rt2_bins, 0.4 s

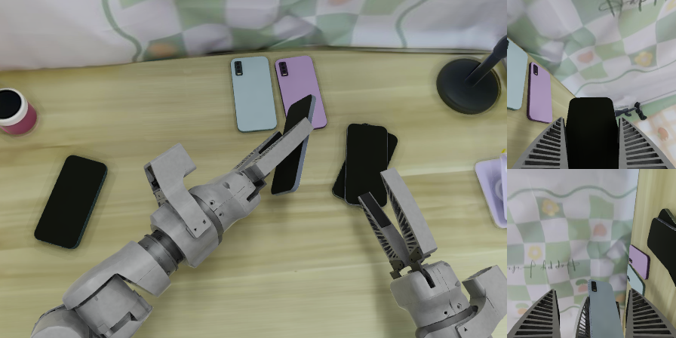R 426 -178 156, 93 37 -2, -3 3 -100, 94. L 518 -60 136, 70 -68 -20, -14 -41 90, 69. Camera 255 13 773, 31 -3 -95, -2 -100 3

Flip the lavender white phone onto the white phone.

0 110 95 131 126 129 126 51 129 112 122 157 119 123 148
